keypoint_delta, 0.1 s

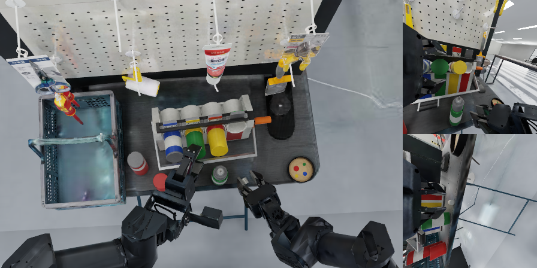R 124 1561 229, -37 65 67, -87 1 -48, 32. L -15 1393 264, 41 35 84, 7 91 -41, 64. Camera 1603, 0 97 22, 100 0 0

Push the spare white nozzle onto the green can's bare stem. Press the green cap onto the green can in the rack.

R498518496498499499506499504 L497507517499505497499498502
